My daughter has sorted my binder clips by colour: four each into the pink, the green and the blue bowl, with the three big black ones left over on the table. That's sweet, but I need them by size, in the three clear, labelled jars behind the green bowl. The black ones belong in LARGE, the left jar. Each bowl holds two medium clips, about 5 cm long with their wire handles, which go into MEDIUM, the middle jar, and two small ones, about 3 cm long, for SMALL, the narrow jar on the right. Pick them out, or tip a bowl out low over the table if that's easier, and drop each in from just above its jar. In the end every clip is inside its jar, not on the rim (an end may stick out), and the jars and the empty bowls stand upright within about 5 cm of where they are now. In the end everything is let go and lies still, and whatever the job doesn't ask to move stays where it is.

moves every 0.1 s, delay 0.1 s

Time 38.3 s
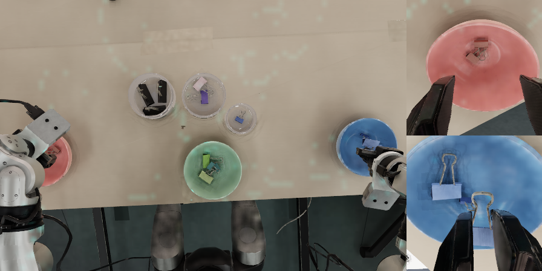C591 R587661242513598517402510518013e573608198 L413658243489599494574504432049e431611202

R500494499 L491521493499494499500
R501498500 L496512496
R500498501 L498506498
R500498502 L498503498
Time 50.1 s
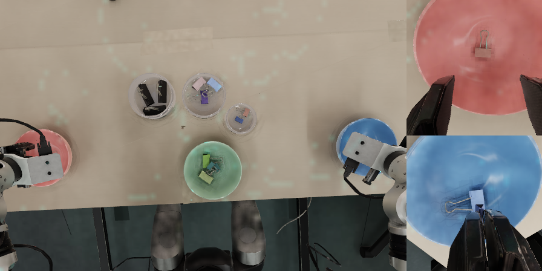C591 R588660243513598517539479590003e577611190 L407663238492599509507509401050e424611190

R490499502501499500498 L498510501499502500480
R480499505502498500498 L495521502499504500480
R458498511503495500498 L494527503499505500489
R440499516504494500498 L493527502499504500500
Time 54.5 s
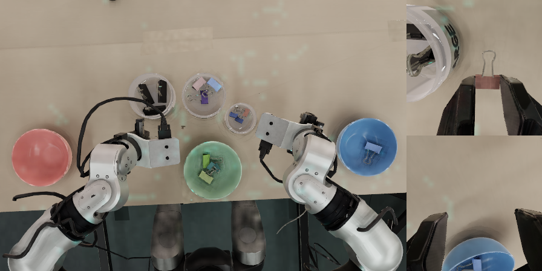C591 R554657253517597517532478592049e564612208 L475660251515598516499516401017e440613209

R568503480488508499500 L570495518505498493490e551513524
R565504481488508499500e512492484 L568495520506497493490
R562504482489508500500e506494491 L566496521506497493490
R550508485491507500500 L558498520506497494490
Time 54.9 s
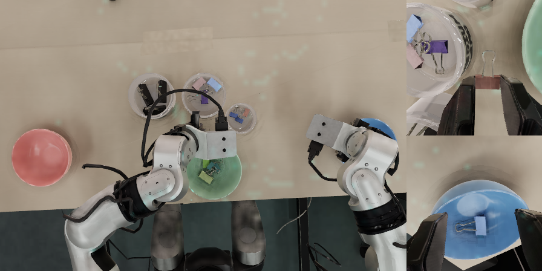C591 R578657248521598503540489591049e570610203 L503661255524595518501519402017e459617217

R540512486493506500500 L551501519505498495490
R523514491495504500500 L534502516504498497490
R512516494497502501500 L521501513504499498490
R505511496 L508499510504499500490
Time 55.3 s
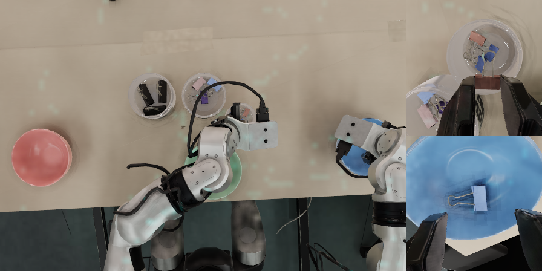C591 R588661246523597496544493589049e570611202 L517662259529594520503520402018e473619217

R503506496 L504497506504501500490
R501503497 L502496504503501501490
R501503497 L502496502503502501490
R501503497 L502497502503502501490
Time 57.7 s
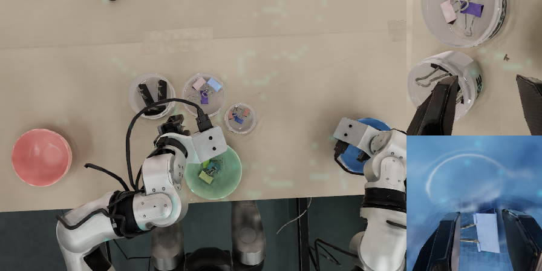C591 R594677244522597495547494588030e568620205 L482652255508592540530536411044e448614213

R500499501500500500470 L434501480504486504500
R500499500500500500484 L437505476501486504500
R500499500500500500484 L437505480503486504500
R497490501500499500484 L445507483503488503500
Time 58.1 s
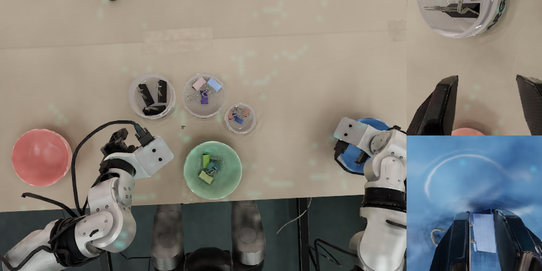C591 R594677244522598495547494588016e568619205 L455652248492589545544543421044e432610202

R495480501 L453506488504490503500
R488466500 L471504493503494501500e486493476
R483457499 L480503496502496501500e492492484
R485464498 L492506496
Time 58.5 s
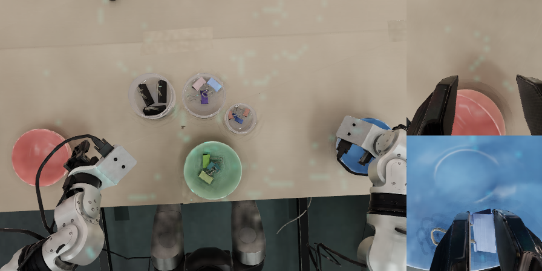C591 R591666245521598497547493588016e569614203 L442653245485586548550549428044e425609193

R488477498 L496507496
R494490498 L498504498
R498495499 L498503498
L498503498
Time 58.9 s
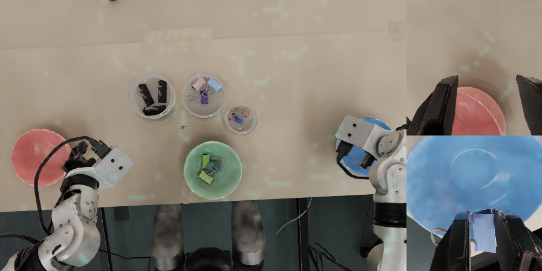C591 R588660245521598495547494588016e570610202 L441654244485587548550548428044e425608191

L498503498
L498502499
hold
hold
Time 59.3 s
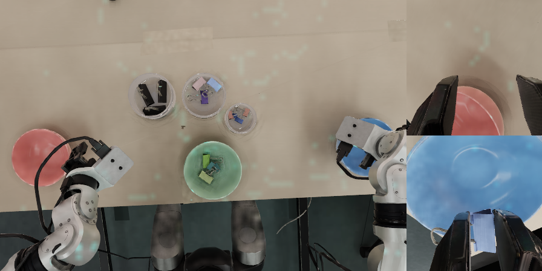C591 R588660244522597495547494588016e570610202 L441654244485587547550548428044e425608191

hold
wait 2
R490499504501498500490
R480498507502495500490
R457498510505487499490
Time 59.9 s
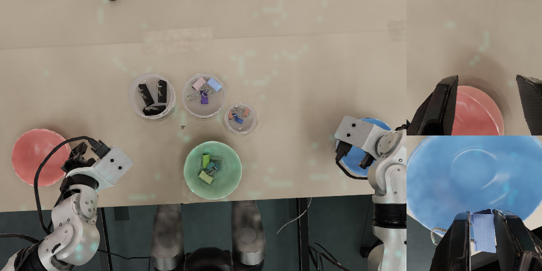C591 R585659245522597497545492589016e570610202 L441654244485587547551548428044e425608191

R438499512507481499490
R425500510508478498490
R421500508508478499490
R420500506509477499490
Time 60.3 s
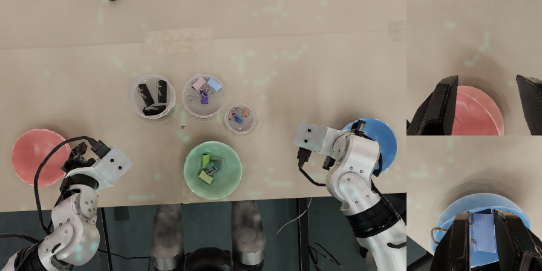C591 R561659248522597510522485596016e567609205 L441654244485587547551547428044e425608191

R421499506509478499490
R422499506509478498490
R424500505509479498490
R429500513509479498490
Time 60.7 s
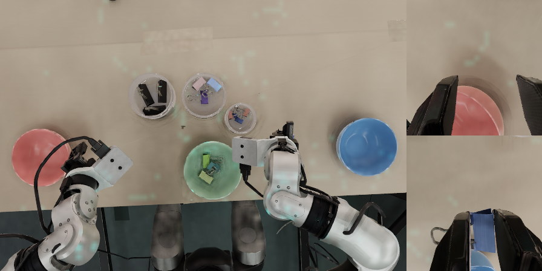C591 R531659249517595526493475597016e555611214 L441654244485587547551547428044e425608191

R431499523510478499490
R439500541510478499490
R445501553510478499490
R454504553509481499490
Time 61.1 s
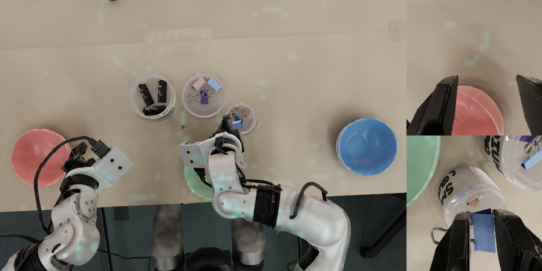C591 R507661260508592539466466588016e539614219 L441654244485587547551547428044e425608191

R460505549508483499490
R473505535506488499490
R484503525504492499490
R494500514503497500490
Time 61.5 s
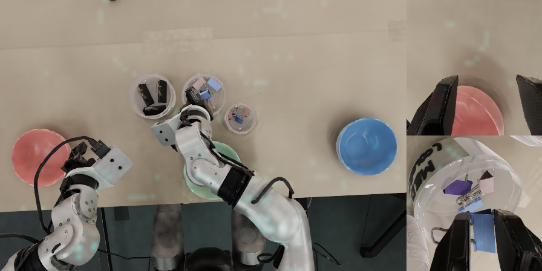C591 R495663272502589546452461578016e527617219 L441654244485587547551547428044e425608191

R497499506
R499498502
R498499501
R498499501
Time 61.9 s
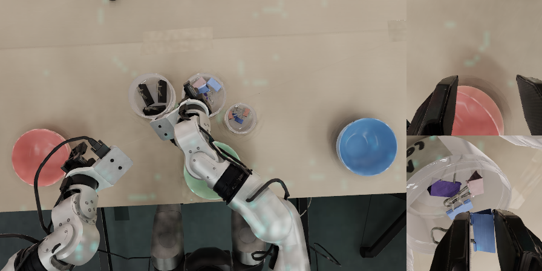C591 R494663274501588547451459577016e525618219 L441654244485587547551547428044e425608191

R498499501
R498499500
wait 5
R500500500500499500515
R500500500500500500515
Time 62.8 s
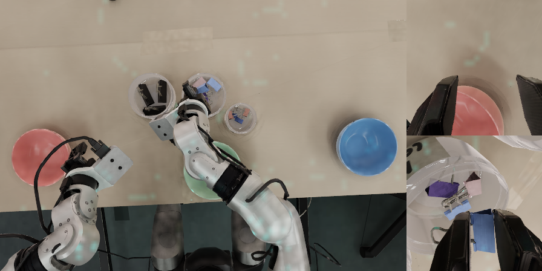C591 R494663274501588547451459577018e525617219 L441654244485587547551547428044e425608191

R500500500500500500511
hold
hold
hold
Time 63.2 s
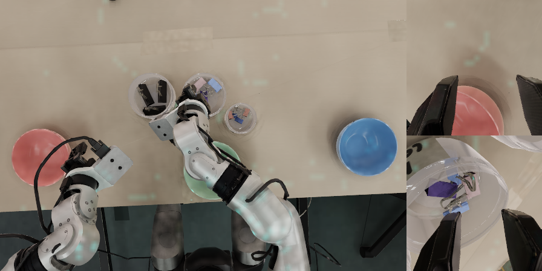C591 R494663274501588547451459577029e525617219 L441654244485587547551548428044e425608191

hold
R502497492498497499520
R503494484496494499520
R506491462491486497510
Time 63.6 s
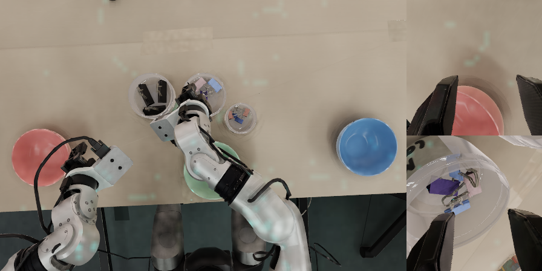C591 R495662272501589546449461576048e529616219 L441654244485587547551548428044e425608191

R507490444487479497500
R509494430485474496500
R506499423483471497500
R506502425484473497500
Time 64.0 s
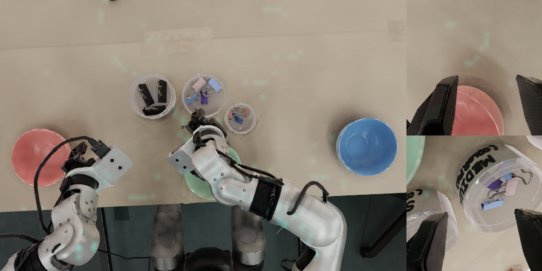C591 R502659253496595532428475565048e543611219 L441654244485587547551548428044e425608191

R507503427484474497500
R505506442487479498500
R504508456489484499500
R500512476493491500500
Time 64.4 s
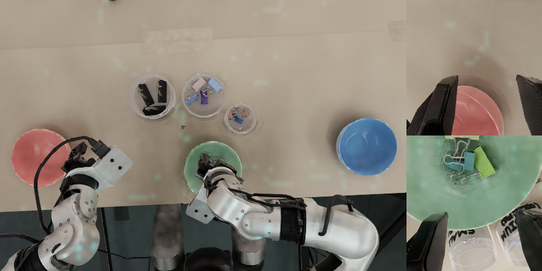C591 R505660233494598517413487548048e552610216 L441654244485587547551548428044e425608191

R499513489496496500500
R498510496
R498505499
R499502499
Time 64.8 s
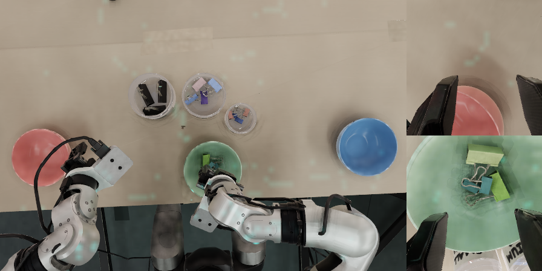C591 R505663230495599514411489545048e553611216 L441654244485587547551548428044e425608191

R499502499
R499502499
R499501499
hold
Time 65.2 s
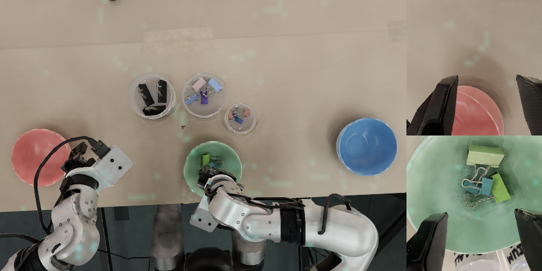C591 R505664230495599513411489545048e552611216 L441654244485587547551548428044e425608191

hold
hold
hold
hold
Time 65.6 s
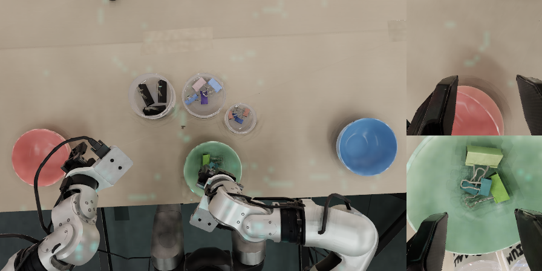C591 R505663230494599513411489545048e553612216 L441654244485587547551548428044e425608191

R500501499500494499484
R499502500500489499484
R499504501501477497491
R499505503502468496500
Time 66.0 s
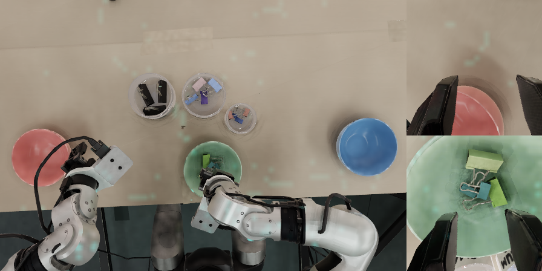C591 R504664230493599512406489533033e552611216 L441654244485587547551548428044e425608191

R499506503502461494500
R499506503502458494500
R499506502502457494500
R500506502502457494500
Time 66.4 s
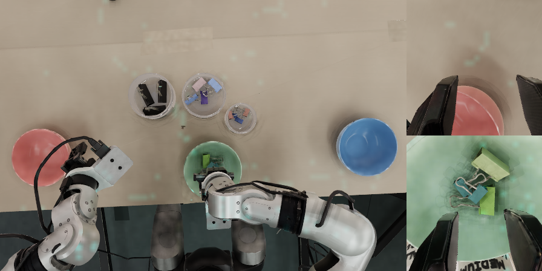C591 R503666231493599511401494485033e550611217 L441654244485587547551548428044e425608191

R501506502502457493500
R501507502502457493500
R502506502502462494500
R503505503502466494500
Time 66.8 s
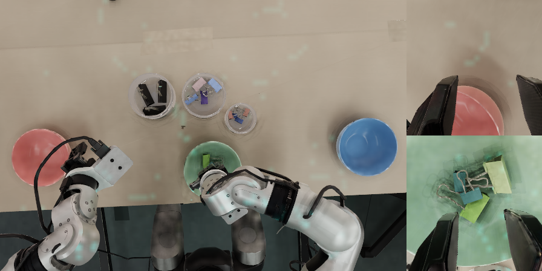C591 R502669231493599510422501437033e545611218 L441654244485587547551548428044e425608191

R502506503502477496500
R502508504501485497500
R501513504501494499500
R500516504
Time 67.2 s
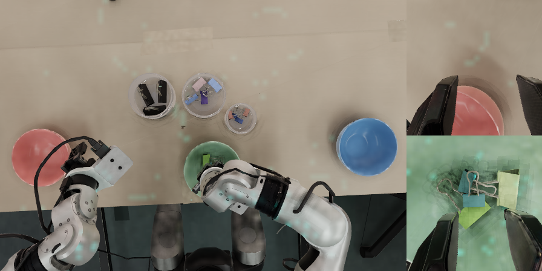C591 R502672232494599509438504422033e542613219 L441654244485587547551548428044e425608191

R500514503
R499510503
R499506502e498509500
R499504499e499507500
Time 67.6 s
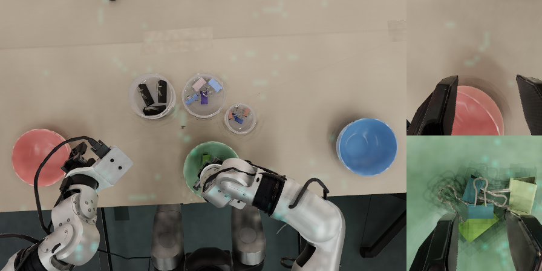C591 R502675233494599511438505422032e542616219 L441654244485587547551548428044e425608191

R500503498499500499467
R500502498499500499467
R503493498499500499482
R503484497500500499482
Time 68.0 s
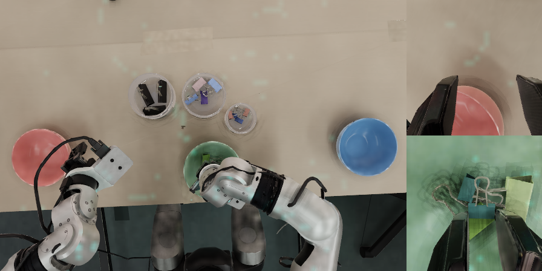C591 R501675233494599510438504422018e542616219 L441654244485587547551548428044e425608191

R503468494499500500482
R503458491
R503466490
R502478490
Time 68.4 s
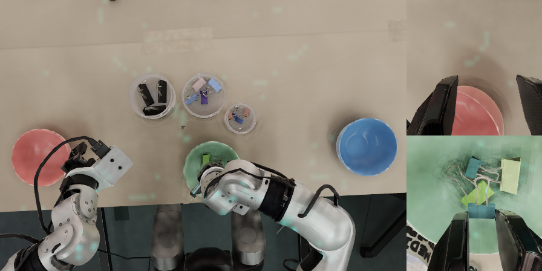C591 R502662232494599512438505422018e543609219 L441654244485587547551548428044e425608191

R502491493
R502496497
R502499498
R501499499
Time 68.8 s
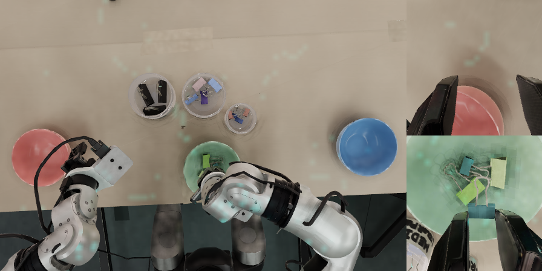C591 R502660231494599510438504421018e543606218 L441654244485587547551548428044e425608191

hold
hold
hold
hold
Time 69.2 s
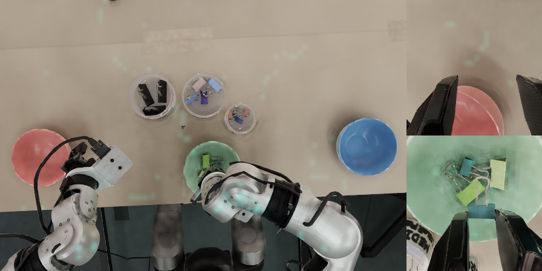C591 R502660230494599509438504422018e543605218 L441654244485587547551548428044e425608191

hold
hold
R504499507501503500490
R507498514502507501490
R515498534504516502490
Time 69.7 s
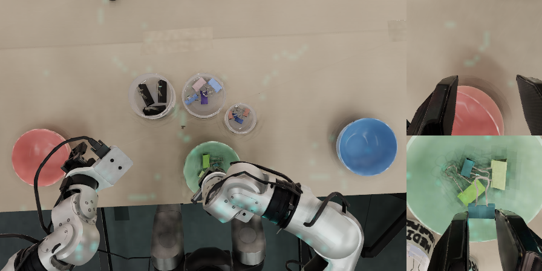C591 R504660232495599510436505423018e544606218 L441654244485587547551548428044e425608191

R522498548506522503490
R527500559507527503490
R529501562507529504490
R527505555506526503490
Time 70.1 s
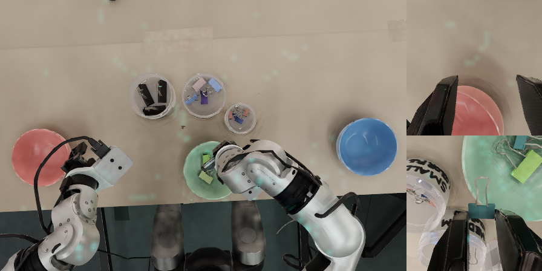C591 R510660247494598517419506442018e544607218 L441654244485587547551548428044e425608191

R525509546505523502490
R519509532504516501490
R515507522503511500490
R509504512502506499490
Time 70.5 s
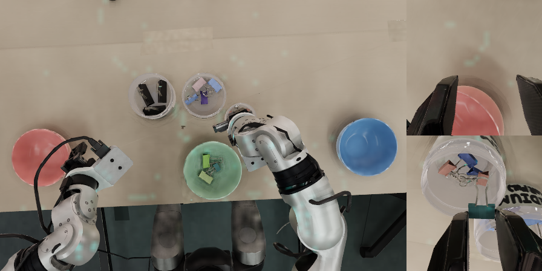C591 R516662262495597523406504465018e539610220 L441654244485587547551548428044e425608191

R506502506501503498490
R504500503
R503500502
R502500501
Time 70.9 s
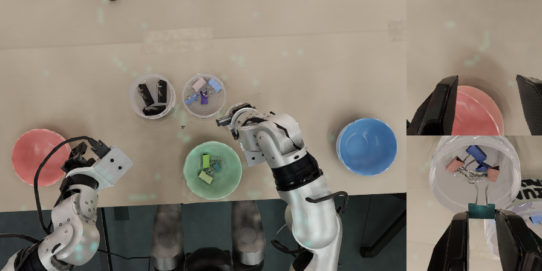C591 R517663264496597524406504467018e538610220 L441654244485587547551548428044e425608191

R502500501
hold
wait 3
R500500500500500500515
R500500500500500500515
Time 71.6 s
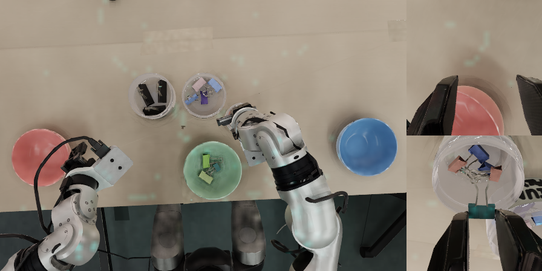C591 R517663264497597524406506467019e538610220 L441654244485587547551548428044e425608191

R500499500500500500511
hold
hold
hold
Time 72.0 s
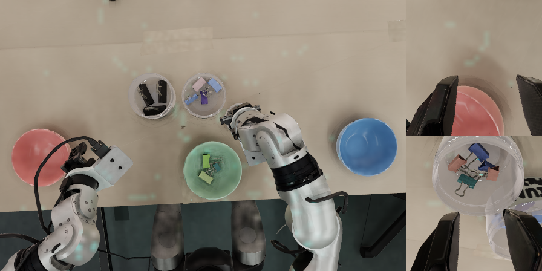C591 R517663264497597524406506467031e538610220 L441654244485587547551548428044e425608191

hold
R499498496500504501518
R497496492500509501518
R488492481500520505509
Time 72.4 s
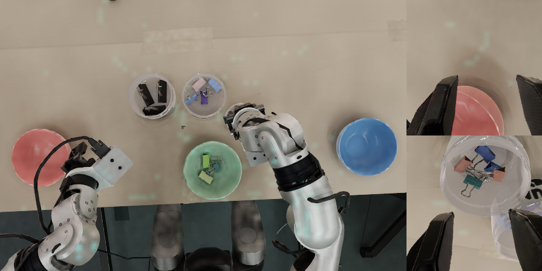C591 R519662263501597525404508473048e541611219 L441654244485587547551548428044e425608191

R482488473500529507500
R477488464499535509500
R475489461499537508500
R477493460499539508500
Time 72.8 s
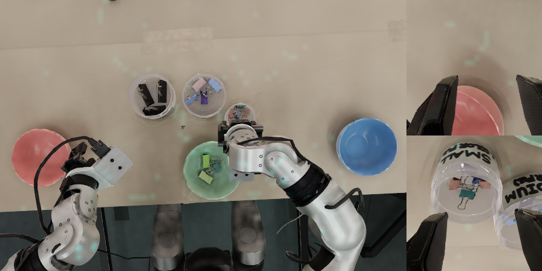C591 R515659254506596526401503511049e549614217 L441654244485587547551548428044e425608191

R479495461500540508500
R481498461500540508500e491496504
R482498462501540507500e482490507
R486502463499540506500
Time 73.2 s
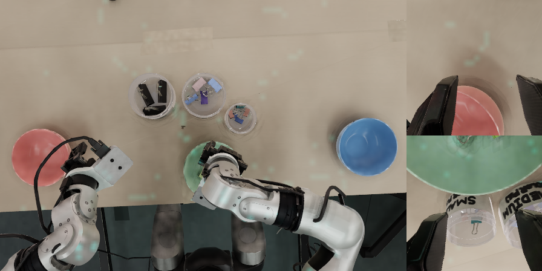C591 R509658242510596524413496550049e548615218 L441654244485587547551548428044e425608191

R487506463498538506500
R492507473499531505500
R495510480499524503500
R499513491499514502500
